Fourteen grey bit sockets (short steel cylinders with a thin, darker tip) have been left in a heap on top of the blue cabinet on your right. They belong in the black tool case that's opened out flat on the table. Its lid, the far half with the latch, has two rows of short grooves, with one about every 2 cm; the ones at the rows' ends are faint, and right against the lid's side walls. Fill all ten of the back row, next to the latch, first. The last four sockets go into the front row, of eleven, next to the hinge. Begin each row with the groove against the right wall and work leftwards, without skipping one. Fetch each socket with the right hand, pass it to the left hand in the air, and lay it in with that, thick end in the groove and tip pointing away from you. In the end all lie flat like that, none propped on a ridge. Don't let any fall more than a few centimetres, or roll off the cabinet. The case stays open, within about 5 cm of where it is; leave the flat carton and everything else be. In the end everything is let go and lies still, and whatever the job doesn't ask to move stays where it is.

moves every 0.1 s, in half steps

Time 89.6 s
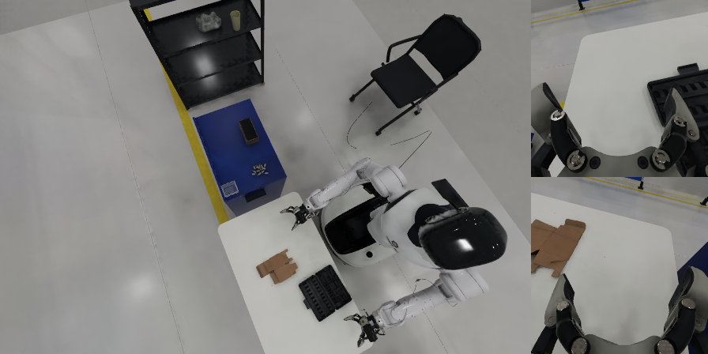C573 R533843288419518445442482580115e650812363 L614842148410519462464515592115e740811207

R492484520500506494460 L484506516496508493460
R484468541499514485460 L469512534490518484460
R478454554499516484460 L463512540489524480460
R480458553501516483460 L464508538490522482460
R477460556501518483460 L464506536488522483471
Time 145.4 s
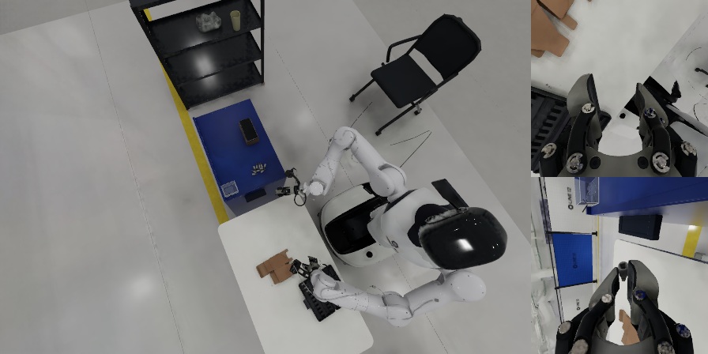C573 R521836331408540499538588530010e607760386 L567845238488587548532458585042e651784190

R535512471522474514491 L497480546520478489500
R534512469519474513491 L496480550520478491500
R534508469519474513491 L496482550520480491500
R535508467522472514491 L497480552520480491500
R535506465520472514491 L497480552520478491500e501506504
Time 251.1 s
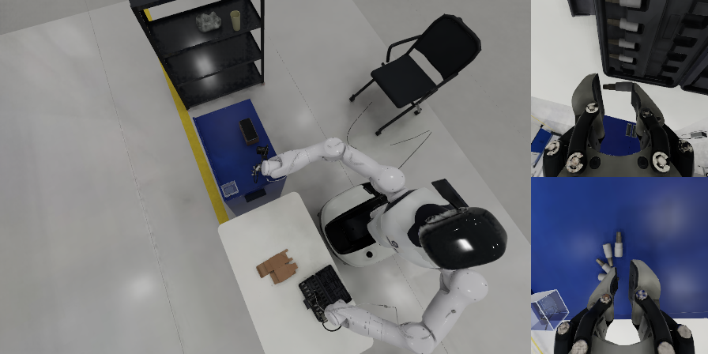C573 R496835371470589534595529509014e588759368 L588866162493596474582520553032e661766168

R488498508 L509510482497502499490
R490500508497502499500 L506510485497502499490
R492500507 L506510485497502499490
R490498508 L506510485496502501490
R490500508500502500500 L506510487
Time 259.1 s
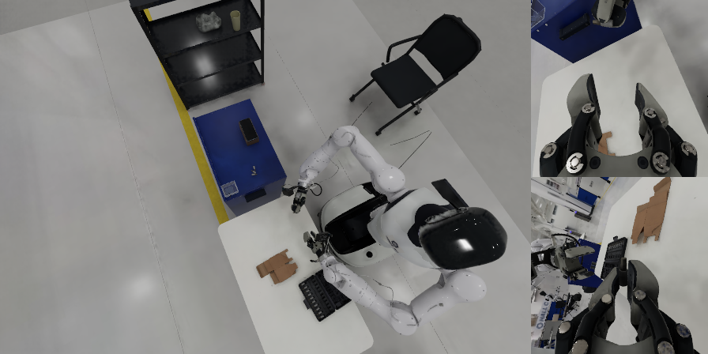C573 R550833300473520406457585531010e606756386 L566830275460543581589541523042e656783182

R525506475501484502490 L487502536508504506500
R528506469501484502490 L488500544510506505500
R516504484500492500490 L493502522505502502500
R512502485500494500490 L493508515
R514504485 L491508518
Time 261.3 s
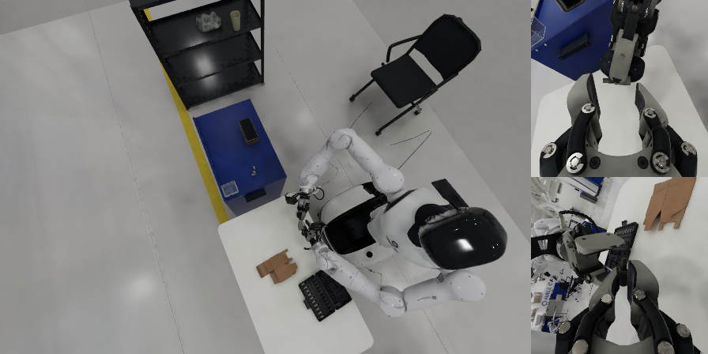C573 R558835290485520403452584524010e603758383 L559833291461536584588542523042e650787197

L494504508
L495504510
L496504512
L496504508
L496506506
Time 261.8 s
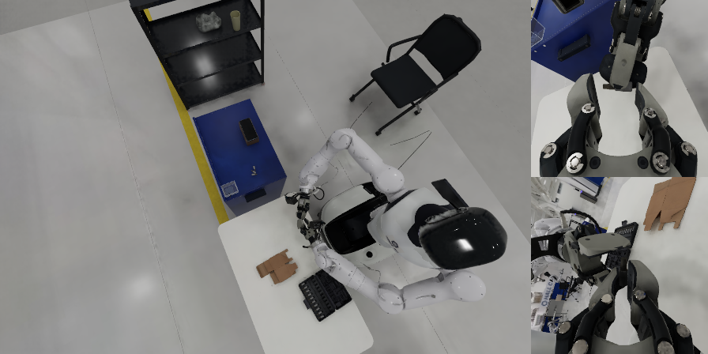C573 R558835290485520403452584524010e603758383 L558834293460536584588542523042e649787199

L497504503499500498479
L501502502499500498479
L500500500500500500485
L500500500500500500490
L500500500500500500490
L500500500500500500490
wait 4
R500500500500500500514
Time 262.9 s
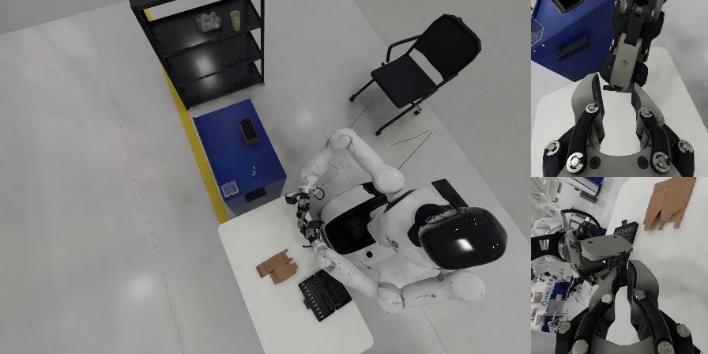C573 R559835290485520403452584524011e603758383 L558834294461537584588542523032e648787200

R500500500500500500510
R500500500500500500508
hold
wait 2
R504496518
R507492538
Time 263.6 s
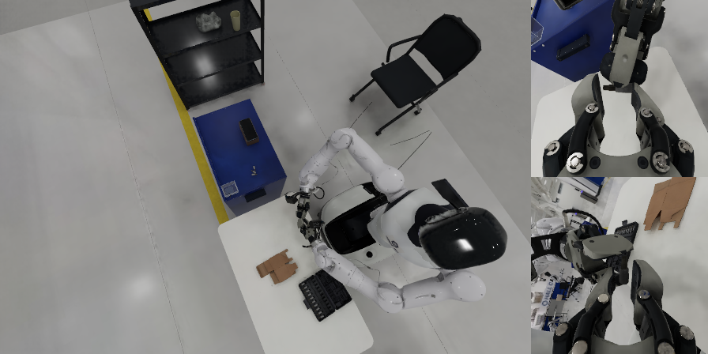C573 R559834291485519403452584524020e603758384 L558834294461537584588542523032e648787200

R489492554505510496500 L508494480
R474494560511518490500 L517488463
R462492557513524487500 L517496444494496496490
R454490552513528487500 L514502442489492493490
R453490548512530485494 L512510441487490492490
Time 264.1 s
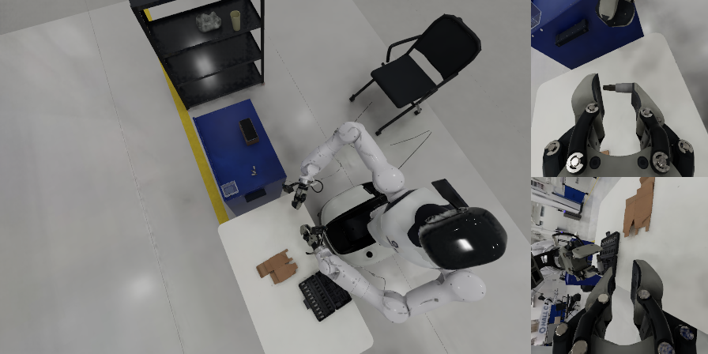C573 R550833307469532410467585541019e613752390 L562835283459543581589539524032e653786190

R453490548512530485494 L512514441487490492490
R454490545514530485495 L510518444486490490490
R454490545514530485500 L508518444486490490490
R457488542512530485500 L508518444486488490490
R457490542514530485500 L508520442484488491490e521504476
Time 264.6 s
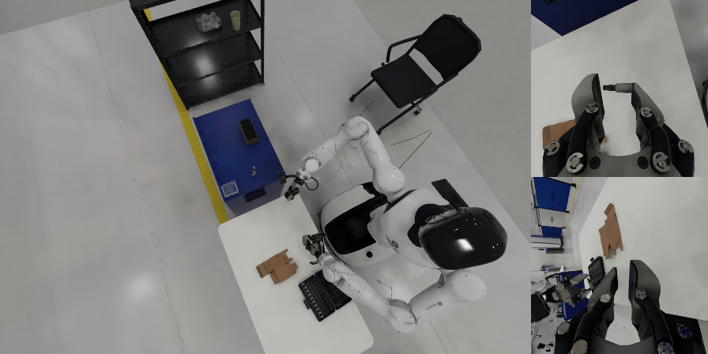C573 R537833320452549427495581558013e620749394 L564841268456557570590534528032e657785182

R459490539514530485500 L508520442484488491490e521504480
R458488538512530485500e505486502 L508522444485488488490
R456488538514530485500e500488500 L510524444485488488490
R461496541516530484500 L508520444483488489490
R460494539514530487500 L508520442482486489490
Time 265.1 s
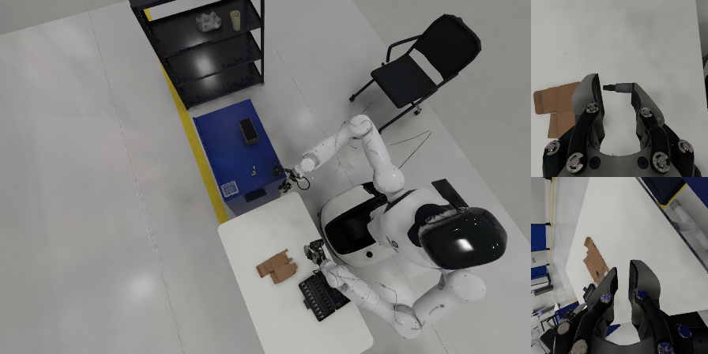C573 R527832332443566451524571566013e621747394 L567848254456571556590529533032e661785178

R458490538514530487500 L508520444483486489490
R455490536514530485500 L510522444483488489490
R454490539512530485500 L508522442483488489490
R452492540513530487500 L508522442483488489490
R453496541514532487500 L507522440482486489490
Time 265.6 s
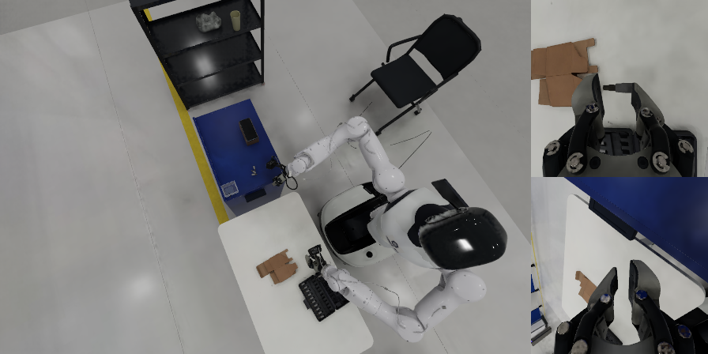C573 R516832344443579477553556564013e616749391 L569854240459582539589525539032e662783175

R452496540514530487500 L507524440482486489490
R452496540514530485500 L508524444483488489490e506506498
R449498543514532485500 L510524442485488488490e506506500
R447500541514530487500 L510524442485488488490
R448502545514530487500 L509526440485488488490
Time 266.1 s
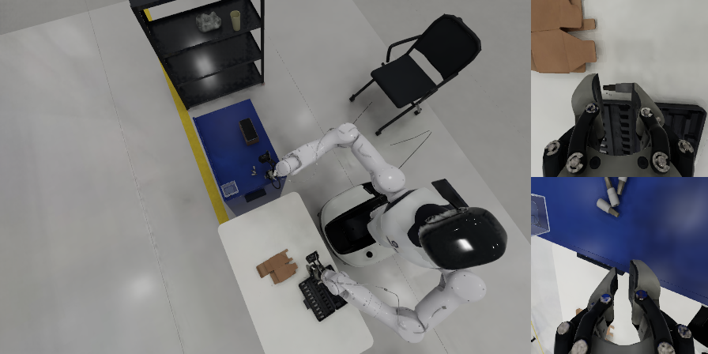C573 R505832356453588504576538552013e603753384 L572860225465591523587522545032e663783175

R448504547514532485500 L509526440484488491490
R451504542513528487500 L509524446487490492490
R457504534509522490500 L508520455489492493490
R465500533510518492500 L505516460492492494490
R477494520506510498500 L502508476494496496490
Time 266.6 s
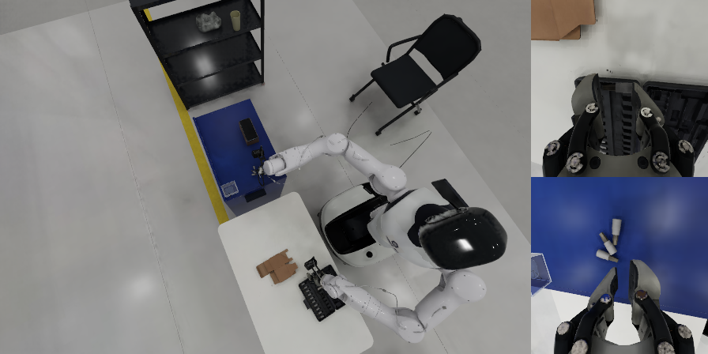C573 R495834365465591521589526538013e590753371 L574866214470595512585521549032e663783175

R484498514504506499500 L502506480
R484504516503506497500 L502506482497498499490
R486504515503504497500 L504508480
R487502513503504497500 L502508482497498499490
R489504512 L503508484
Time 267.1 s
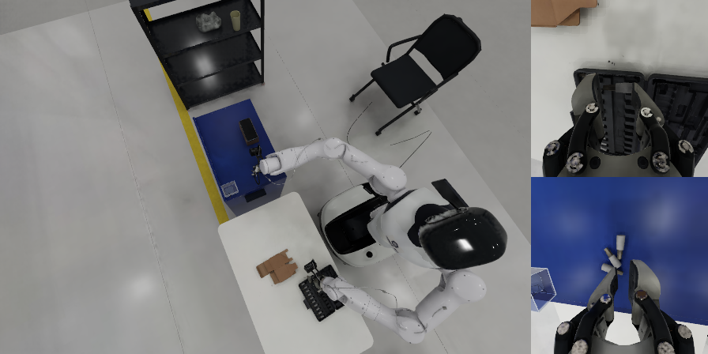C573 R492834369467591524591523535013e586752366 L575867211471595509584521550032e663783174

R489502510501504497500 L504506486497498499490
R489502512 L504506486
R491504511503504497500 L504508486
R496506508e490492482 L502506489
R501504502 L502504495
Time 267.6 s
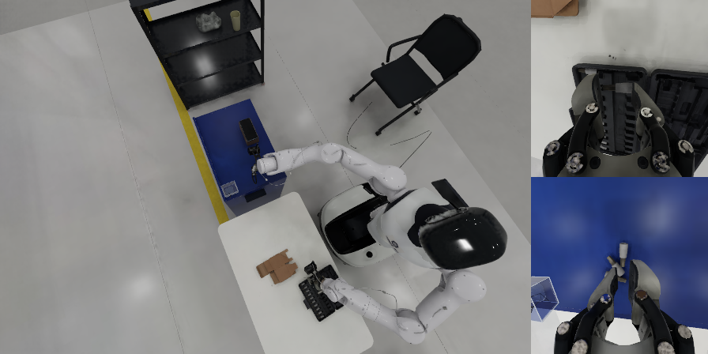C573 R490835371470592526592521533013e583752360 L575868208471595508584521550032e664783174

hold
hold
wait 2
R494524506498502501500 L501516497
R486546515498504501500 L503532497499500498490
R492548520 L506534500
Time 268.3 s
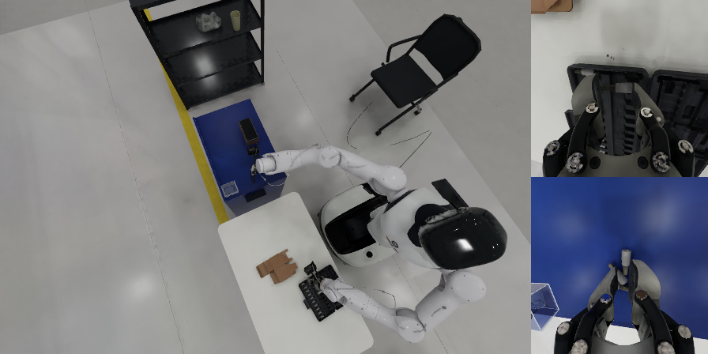C573 R488840372469592525592522531013e581754357 L576872208471595508584521550032e664784175

R495536516 L503526503
R497524510 L499516503
R498518507 L498512501
R499510504 L498506501
R501506504
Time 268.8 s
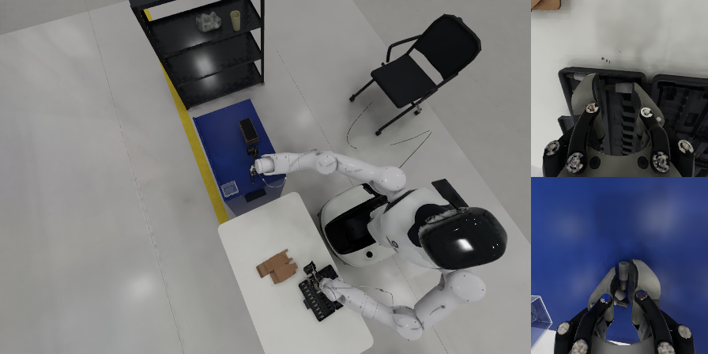C573 R487844373470592526593522531013e579759352 L576875208472596508584521550032e663785176

R501504502502500499493 L501500502500500500514
R503502501500500500493 L501500502500500500505
hold
hold
hold
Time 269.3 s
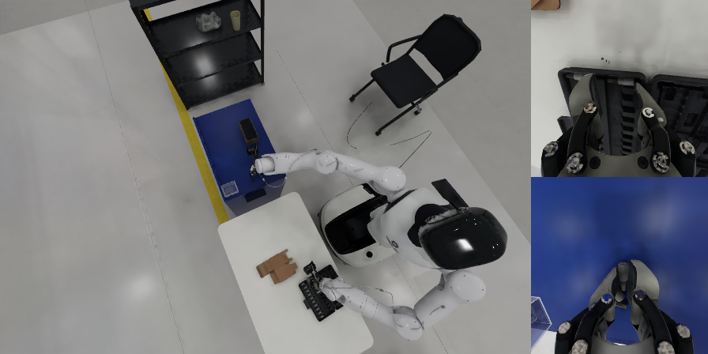C573 R487844374470592526593522531011e580758352 L576876208472596508584521550037e663785176

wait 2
R499490498 L500488500
R499478498 L500476500
R498456501 L497454499
R498442505 L495440498
R496458501 L493458498
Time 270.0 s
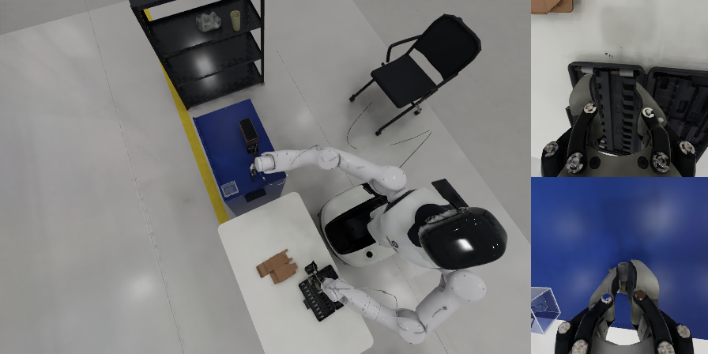C573 R487836374470592526593521531011e580754355 L576868208472596508584521550037e664783174

R496482501e499484498 L495484498
Re498492494 L501498496
R498496505
hold
hold
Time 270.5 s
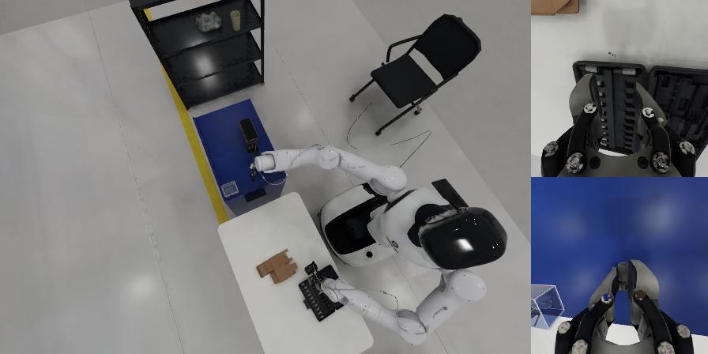C573 R487835374470592526593522531011e580752355 L576867208472596508584521550037e664782173

hold
hold
hold
hold
hold
R516496480499490504490 L496488520503494497506
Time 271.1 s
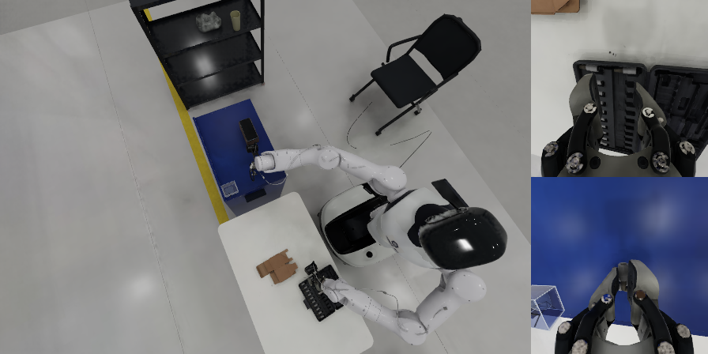C573 R487835374469591526592522532011e582752357 L576866208472596508584520551038e664782173

R531490462499482511490 L493476542509490495506
R539488448495472516490 L486466558516484492505
R536488445494466519490 L486468553520480489500
R536492452494464519490 L486470547520478489500
R535492454494466521490 L490472544519476487500
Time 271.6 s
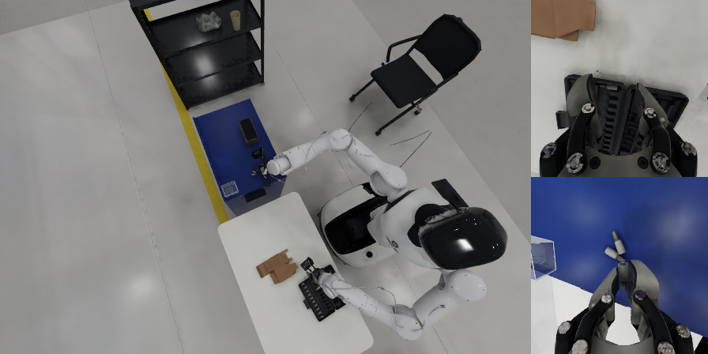C573 R495833363450585514576536554011e596749377 L574859221479596518575504565042e659782178

R537494454494466521490 L490472544521476487500
R538494455494466521490 L490474544521478487500
R538496455492468520490 L491478541521478487500
R538498457490468520490 L493478542521476487500
R538498455491468522490 L493478541521476487500
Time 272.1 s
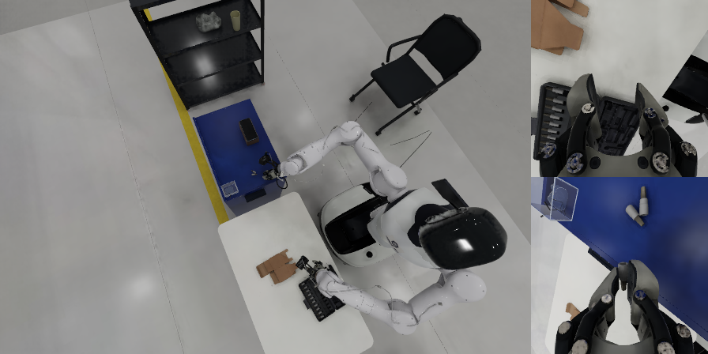C573 R503831352432573492548552570011e611754389 L572852232485593533560482578042e655783183

R541500459491470522490 L493478541521478487500
R543504458488470521490 L495480540521478487500
R543506460488472521490 L495480540521476487500
R543506460488474521490 L495480540521476487500
R545506457489474523490 L495480540521478487500
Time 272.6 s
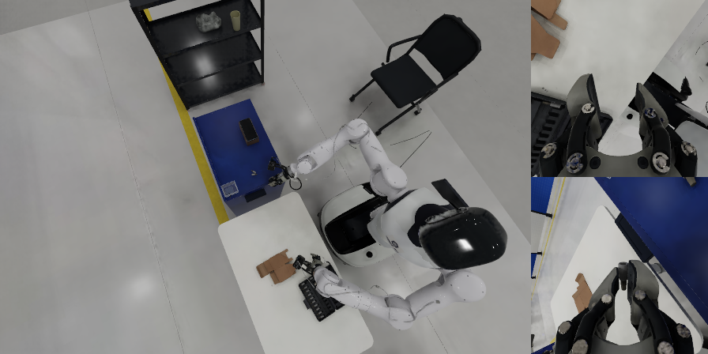C573 R512830340424555466516567573011e622758394 L571846242487588547540461583042e653784187

R545506457488474525490 L495480540520478485500e489496512
R547508457485476524490 L495480540520478485500e491496510
R548510454485478524490 L491480535519478487500
R548512454486480526490e471486491 L490480537521478487500
R550514449486480528490e449482481 L491482541521476487500
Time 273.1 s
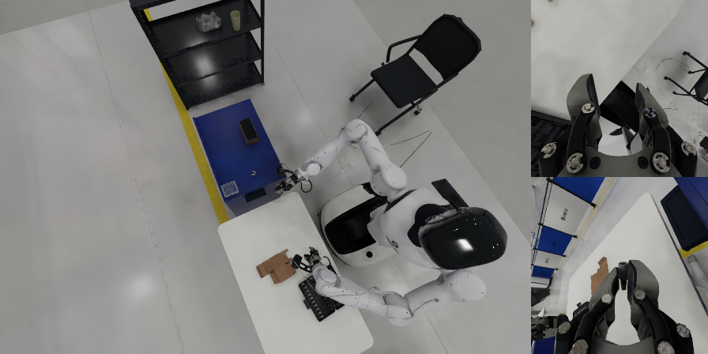C573 R522829328422528443482576562010e620757393 L569841251488579560518443580042e652785190

R553518450486482528490 L491480543521476487500
R555520450486486526490 L494480544521478487500
R551518447488488527490 L492480545521478487500
R555520443488490527490 L493482547521478487500
R558522440488492527490 L493480547523478488500
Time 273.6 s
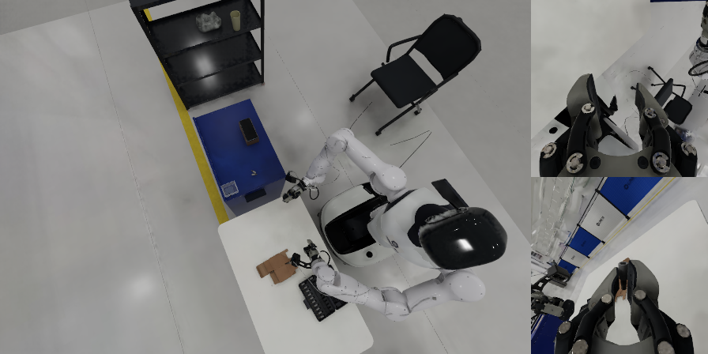C573 R534830315424497435455575549010e598757379 L567835262483569570494428569042e652789194

R562524441490496527490e454566440 L493480549523478488500
R559520444492500526490e492580471 L491482549521478487500
R555516450492506526490 L491484554521478487500
R553516450492508526490 L490484556523478486500
R549514458493510523490 L491490554521480487500
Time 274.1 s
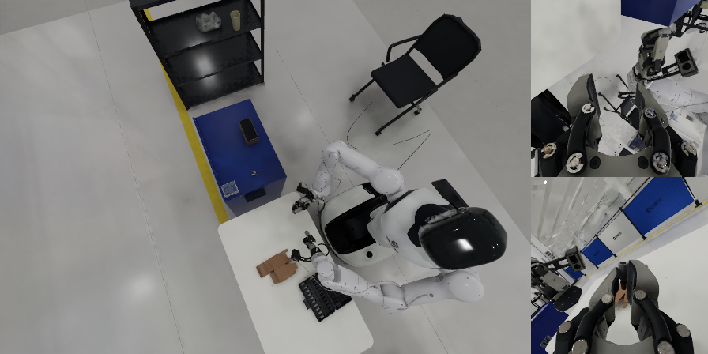C573 R545832301427475436438565544010e596774372 L564831273476559577475419554042e654794200

R542514469494512521490e558582508 L491496547517484488500
R535512478496510514490 L494500538514486491500
R518510492498506507490 L497502522507492496500
R514504491499504504490 L498506518
R514502487500504506490 L496508518501498497500
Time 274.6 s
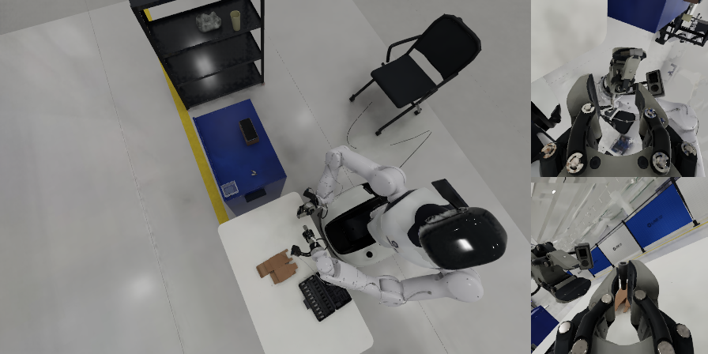C573 R553833294427464441433558547010e605788372 L563831281472553580466416543042e654797206

R518502483498502505490e525526500 L495510516
R513502487499502504490e527524504 L496510514
R508502493501504504490 L498510511
R510502492 L498508513
R509500490499502503490 L498508511502498499500
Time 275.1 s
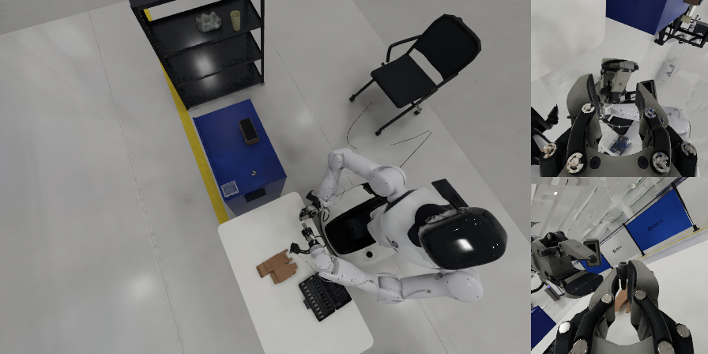C573 R555834291428462442432556548010e609792371 L562832284472553580465416542042e653797208

R509500490499502504490e528522501 L496510512
R506500494e532520506 L498508507
R501502504 L499504504
R499500504
Le498496494
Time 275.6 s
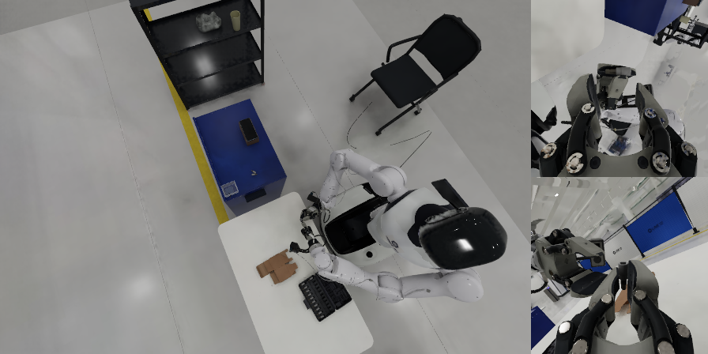C573 R557834290428461443432555549010e613795372 L561832286472552581465416541042e653797210

Le497496492
L501504497
hold
hold
hold
hold
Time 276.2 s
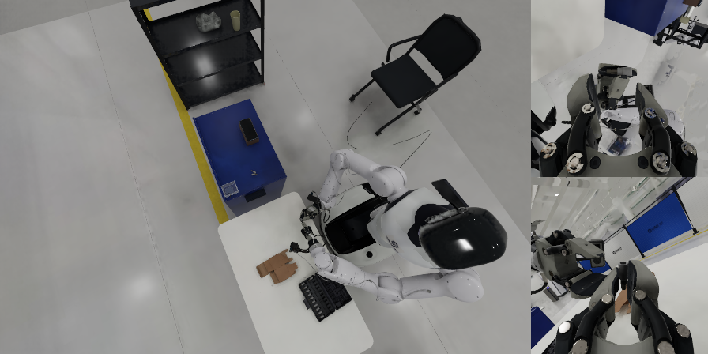C573 R557834290428461443432554549010e613795372 L561833286471552581465416541042e653797209

hold
hold
hold
L495506510
L491510518
L493512522
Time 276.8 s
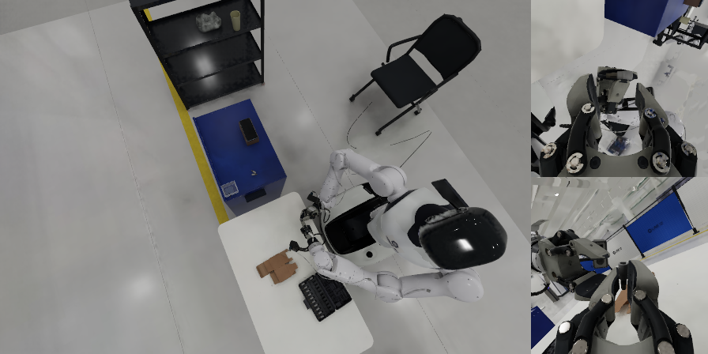C573 R557834290428460443432554549010e613795372 L560834288472552581464416541042e652796211

L493510517502498499500
L496508512
L498506511
L496508512
L496508512
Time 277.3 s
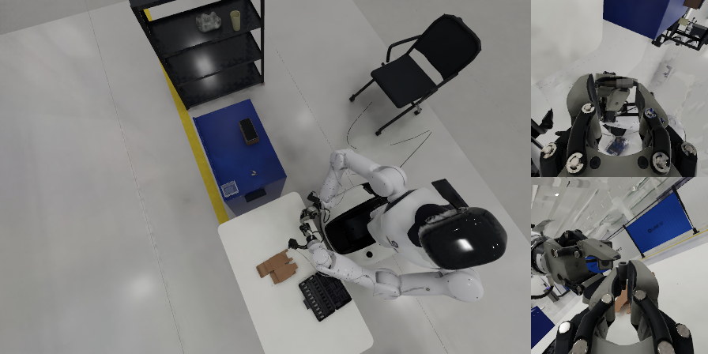C573 R557834290428460443432554549010e613795372 L559836291471551581464416540042e651795213

L497506510
L496504508
L498502505499502503478e494492496
L499500503499502503478e496492493
L499502498498500501485
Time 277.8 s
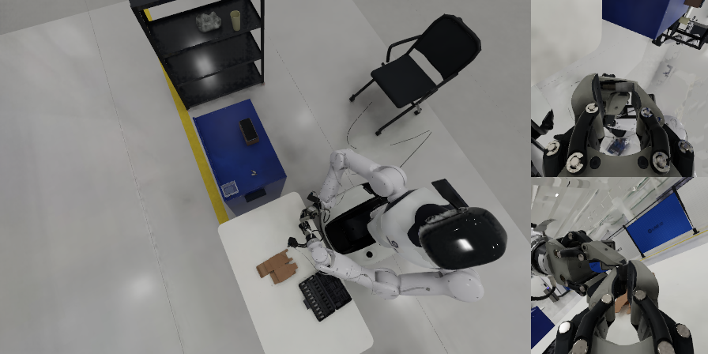C573 R557834290428460443432554549010e613795372 L559836292471551581465416541032e650794214

L499502498500500500490
L499502498500500500490
L499502498500500500490
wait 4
R500500500498500501514
R500500500498500501510
R500500500500502500508
hold
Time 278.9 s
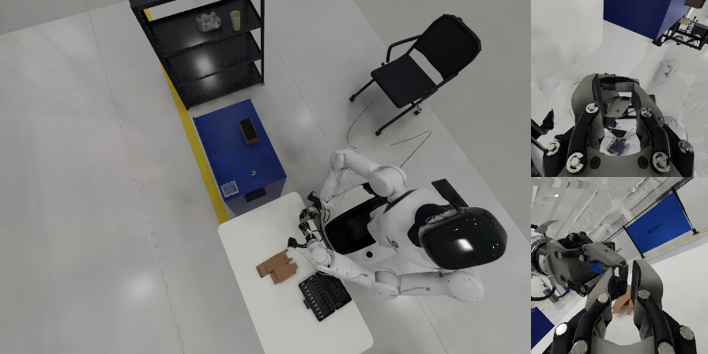C573 R557834290428460444432554549020e613795372 L559837292471551581464416541032e650794214

hold
hold
R514508510
R528516520
R511514539504498492500 L508488480498502501490
R486508551507494483500e517464545 L515480457
